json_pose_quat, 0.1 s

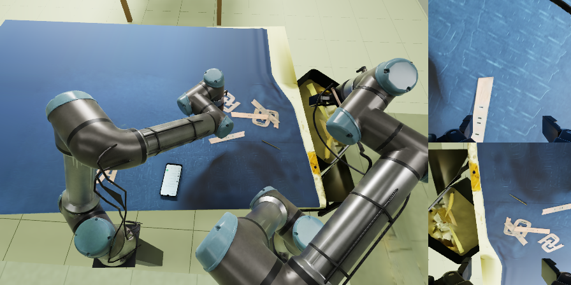R 375 -407 419, 46 1 -89, 0 100 2, 88. L 524 -50 98, 4 -3 -100, 92 39 3, 88. Camera -120 -37 1059, 49 0 -87, -1 -100 0
{"right": {"position": [0.375, -0.407, 0.419], "rotation": [0.238, 0.003, 0.971, 0.008], "gripper": 0.088}, "left": {"position": [0.524, -0.050, 0.098], "rotation": [0.026, 0.553, 0.833, 0.001], "gripper": 0.088}}

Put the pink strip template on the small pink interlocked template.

{"left": {"position": [0.502, -0.102, 0.032], "rotation": [-0.001, 0.612, 0.791, 0.001]}}
